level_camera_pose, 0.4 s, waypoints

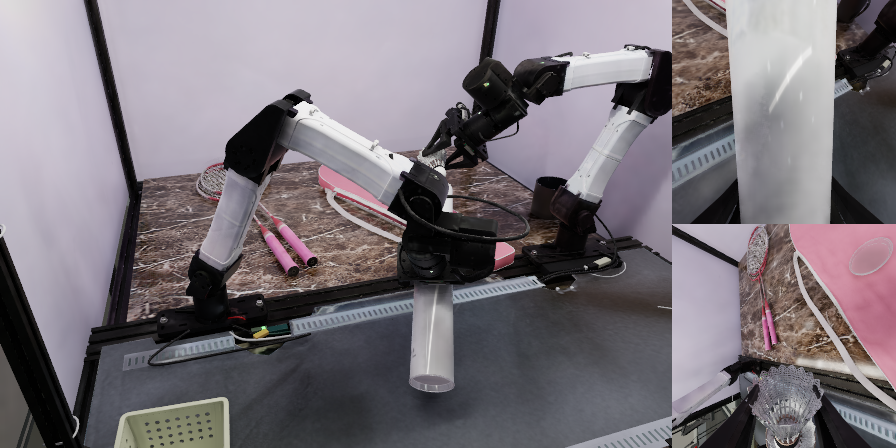R 206 373 951, -67 68 29, 74 66 15, 49. L 172 493 706, 26 74 62, 96 -17 -21, 62. Camera 618, 0 49 87, 100 0 0
R552593488433568529574566515049 L543623426526574562596483479062

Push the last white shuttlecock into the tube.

R553596487434569530575565515046 L543623427526574562597483480056
